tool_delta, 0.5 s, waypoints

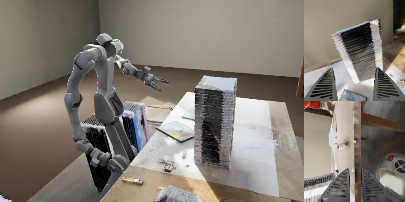R -216 1088 1570, 84 44 -32, -41 90 16, 35. L 97 610 2008, 88 35 -33, -44 29 -85, 119. Camera 1095, 0 34 94, 100 0 0

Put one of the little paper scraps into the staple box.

R499498503501499499502
